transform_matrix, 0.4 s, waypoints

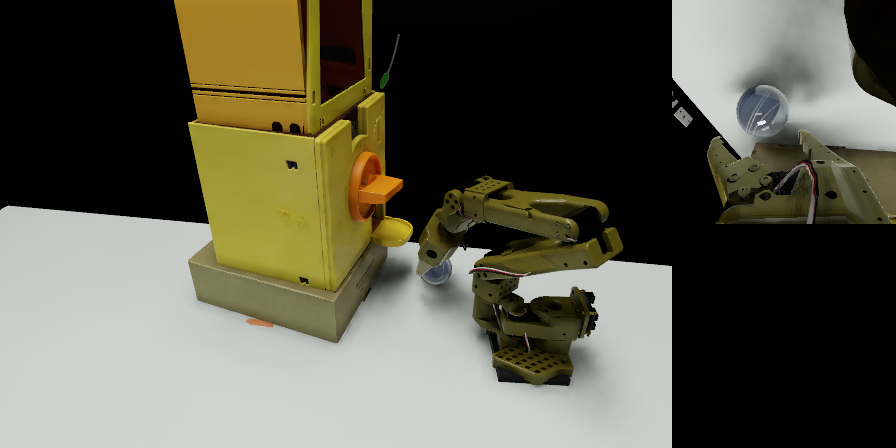R 99 -119 51, 28 -34 -90, 43 88 -20, 63. Camera 141 453 446, 13 -86 -50, -99 -12 -5
matrix: -0.858 0.433 0.278 0.099 0.334 0.880 -0.339 -0.119 -0.391 -0.198 -0.899 0.051; gripper: 0.063

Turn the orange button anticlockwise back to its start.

matrix: -0.863 0.025 0.505 0.122 -0.268 0.824 -0.499 -0.118 -0.429 -0.566 -0.704 0.100; gripper: 0.033
